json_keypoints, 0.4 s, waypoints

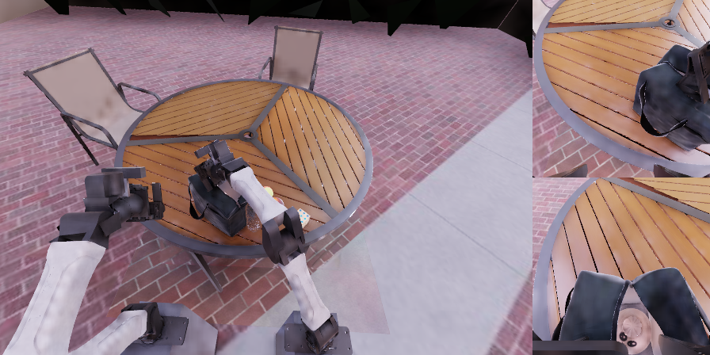R 478 137 209, 48 58 -66, 75 -66 -3, 74. L 276 279 307, 76 7 -65, 10 -100 0, 74. Camera -56 -70 883, 65 0 -76, 5 -100 3
{"right": {"points": [419.8, 67.8, 287.7, 442.3, 168.3, 210.3, 512.9, 106.3, 207.4]}, "left": {"points": [185.5, 270.8, 384.8, 280.7, 232.6, 306.6, 271.7, 326.2, 306.5]}}

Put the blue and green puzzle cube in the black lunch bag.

{"right": {"points": [402.9, 32.2, 346.3, 446.0, 128.2, 272.0, 501.3, 52.6, 265.8]}, "left": {"points": [185.5, 270.7, 384.7, 280.7, 232.6, 306.8, 271.7, 326.2, 306.7]}}
